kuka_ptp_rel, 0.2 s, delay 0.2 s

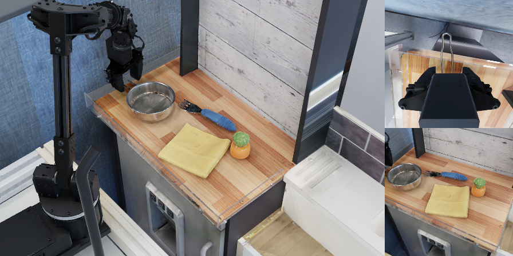R joints 41 22 12 3 53 -63, 263 235 35, 1 2 -100, 98 21 1, 42. Camera -184 -559 816, 43 55 -72, 78 -62 0

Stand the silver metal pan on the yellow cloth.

PTP_REL {A1 0.19, A2 0.06, A3 -0.03, A4 -0.28, A5 -0.01, A6 0.33}
GRIP(18.6)
